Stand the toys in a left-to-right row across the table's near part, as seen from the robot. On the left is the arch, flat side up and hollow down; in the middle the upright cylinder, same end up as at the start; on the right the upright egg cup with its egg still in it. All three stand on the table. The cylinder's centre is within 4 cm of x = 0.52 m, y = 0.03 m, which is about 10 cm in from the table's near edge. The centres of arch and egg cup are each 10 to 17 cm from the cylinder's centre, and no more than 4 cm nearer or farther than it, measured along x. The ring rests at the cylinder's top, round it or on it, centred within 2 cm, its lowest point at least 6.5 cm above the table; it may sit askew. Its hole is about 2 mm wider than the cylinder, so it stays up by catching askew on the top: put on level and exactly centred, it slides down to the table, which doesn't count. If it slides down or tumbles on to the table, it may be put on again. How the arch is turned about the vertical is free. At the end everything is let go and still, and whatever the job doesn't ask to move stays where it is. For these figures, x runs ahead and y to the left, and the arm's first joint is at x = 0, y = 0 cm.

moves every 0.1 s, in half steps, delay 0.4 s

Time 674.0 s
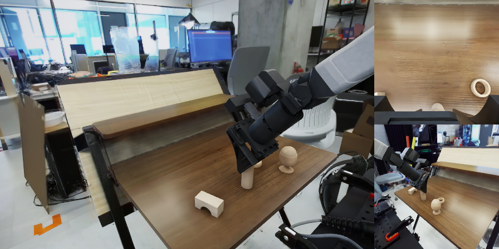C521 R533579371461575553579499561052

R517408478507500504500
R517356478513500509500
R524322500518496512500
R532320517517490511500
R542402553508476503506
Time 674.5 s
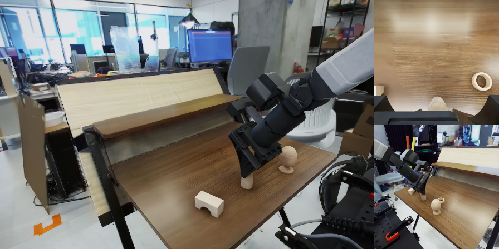C521 R535581369463578550579499561052

R551470600505466496506
R553526621501460491507
R549568616497454486500
R530578602497456486505
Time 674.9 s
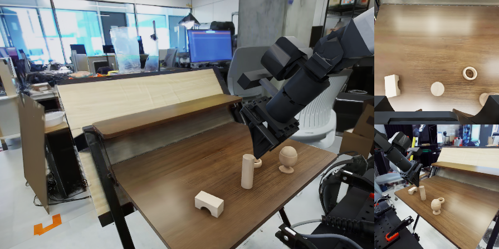C521 R540562363462579548577499563053

R511564604503458492500
R491532591511470498500
R484512576515480503500
R488492550512488503500
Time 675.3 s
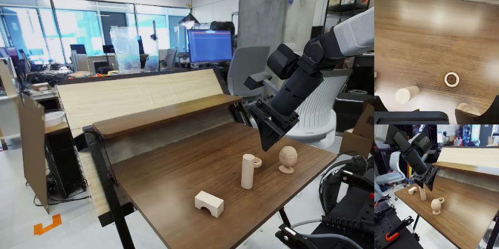C521 R550570380461584537568499573061

R494482534511492502500
R499480526509496504500
R500480524508496503500
R501482523508498503500
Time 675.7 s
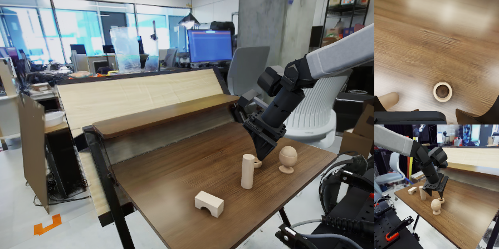C521 R550580390460586530558499581063

R501482523508498503500
R502486518506498502500
R504490515506500502500
R503494509
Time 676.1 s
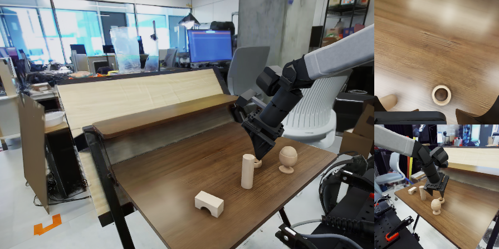C521 R549580392459586530556498583063

hold
hold
hold
hold
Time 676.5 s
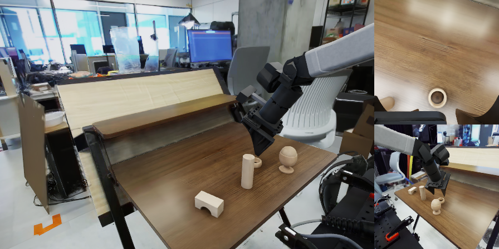C521 R549578394457584533555496583063

R494516501499498502500
R488528504499498504500
R484548506498498506500
R483566503496498507500
R488568497492498504500
R491562492491498503500
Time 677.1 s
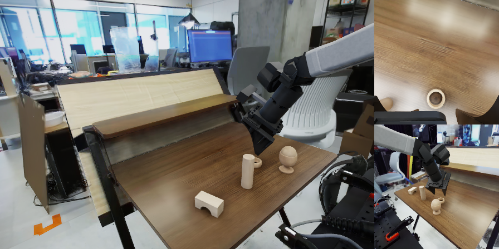C521 R549578395456583534555495583063

R496544492493500503500
R495526497
R498514496
R500514493
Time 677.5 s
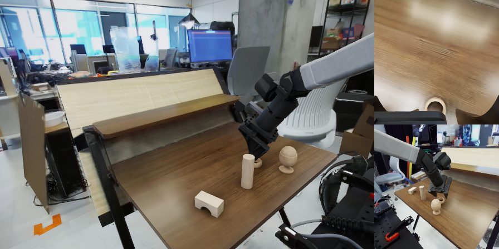C521 R547586397454582533554497584063

R501514491
R501514491
R501514491
R501514491
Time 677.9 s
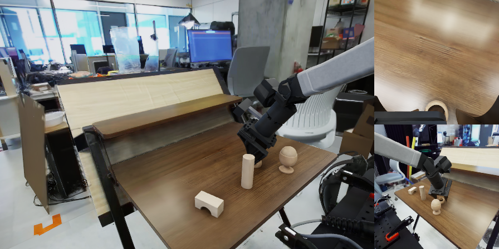C521 R546589397452582533554498584063

R501516491
R501514491
R503512492
R502508494
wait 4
R499498502500498500469
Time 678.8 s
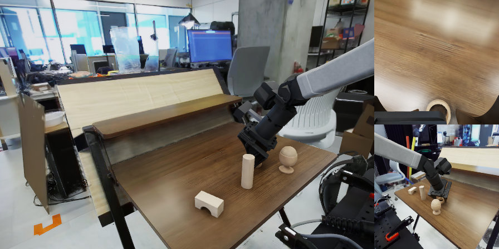C521 R546591396453582531554499584063

R499498502500498500469
R499498502500500500482
R501498503501500498494
R501498503501500498494
R501498503501500498494
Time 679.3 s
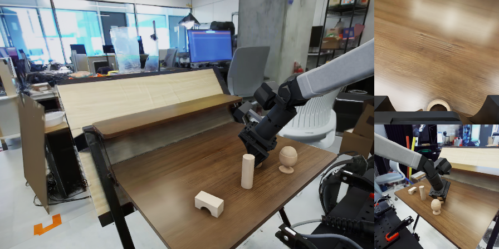C521 R546591396453582531554499584044

R503470499502500501504
R507440497
R512390493505500503500
R516340494510500507500
R504306481520508516500
R494290459528514524500
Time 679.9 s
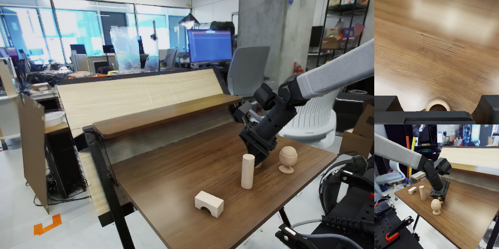C521 R546591396453583531554500584039

R475336413528528526500
R460394374524538529500
R453456345515544525500
R452492336510546521500
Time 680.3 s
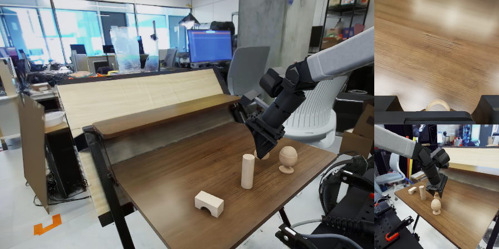C521 R550577391453583531556501583039

R469508392507542514500
R487510448505536511500
R501492491507528507500
R509480501507520504500
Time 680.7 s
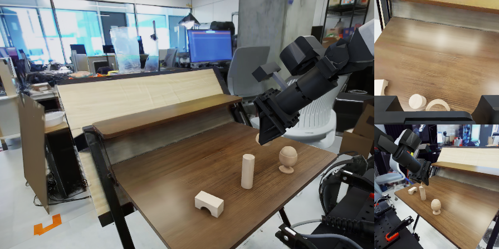C521 R543563372447568550567498574039

R506478499507512504500
R503476499507506504500
R502476497506504502500
R499474497506504502500
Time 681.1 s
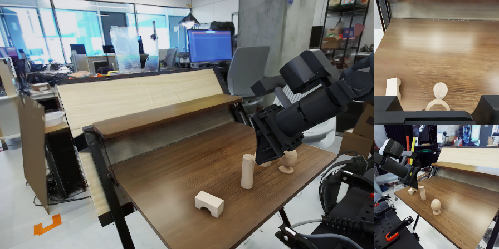C521 R539568362452566557577500564039

R499474497507502504500
R497476498505500503500
R495484497
R496494499
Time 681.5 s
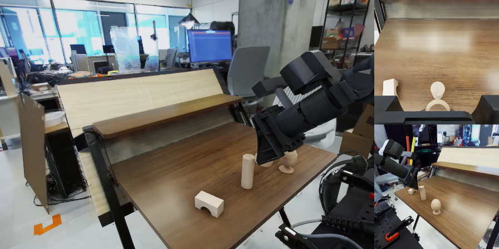C521 R540568362454566559579500562039

hold
hold
R500500500500500500490
R489502512505500503504
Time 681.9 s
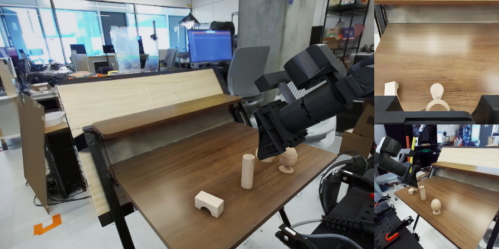C521 R540565362453564561579500561039

R481506524510500507500
R475514534513500509500
R476534532510500507500
R484556520502500501500
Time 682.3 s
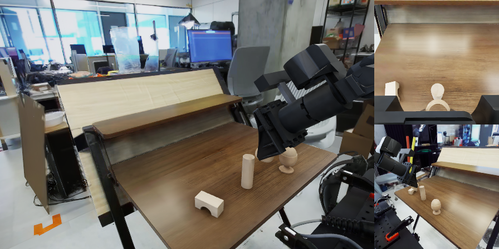C521 R540565362453563561579500561039

R489562512498500499500
R494554505
R500548500493500496500
R503546495492500494500
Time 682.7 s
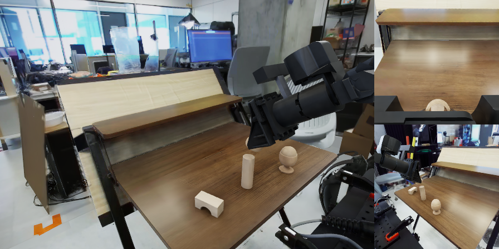C521 R535562368448552568579500561039

R502544497492500494500
R502542497493500496500
R502542497493500496500
R503540495493500496500
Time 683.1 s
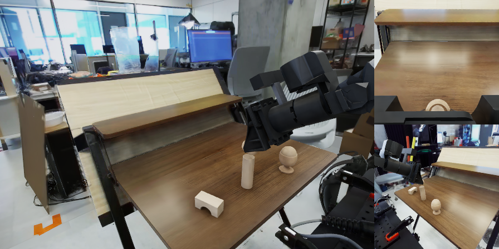C521 R534564369447550569579500561039

R502532497493500496500
R501518498
R500506500
hold
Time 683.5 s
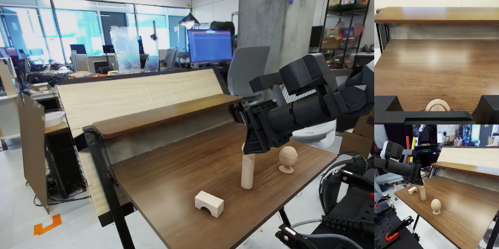C521 R534566369448551568579500561039

hold
hold
R500500500500500500524
R500500500500500500524
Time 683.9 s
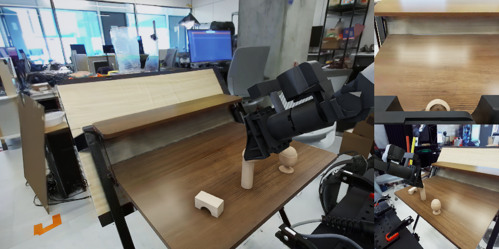C521 R534569369449554567579500561039

R500498500500500500515
hold
hold
hold
hold
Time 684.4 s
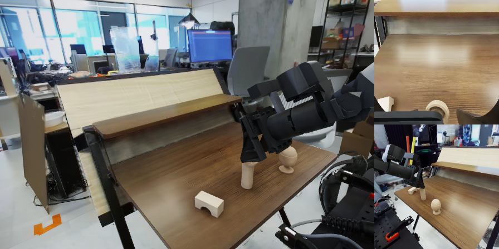C521 R534569369449554567579500561064

R504480493
R512464486503500502500
R521440473
R531416461507500504500
R530416463507500504500
R523430470507500504500
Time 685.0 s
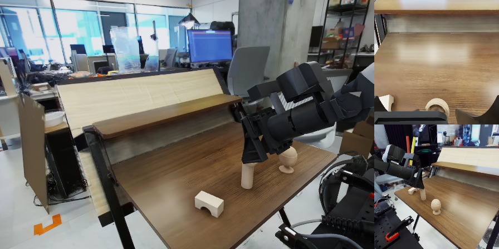C521 R535570368449555566579500561062

R516460480
R512480486
R508486491
R506484492
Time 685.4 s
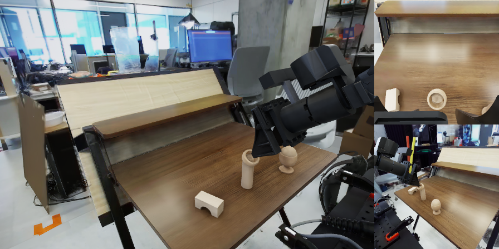C521 R539562363449555566579500561062

R506482492
R506482492
R502482497
R501486498
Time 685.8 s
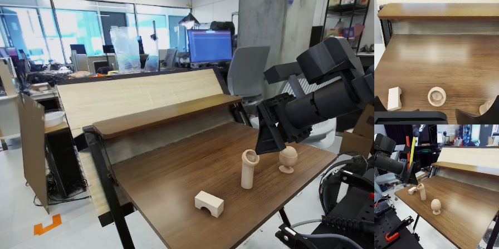C521 R540560362449555566579500561062

R501494498
hold
hold
hold
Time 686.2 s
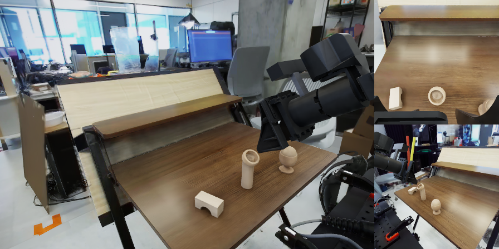C521 R541558361449554567579500561062

hold
hold
hold
hold
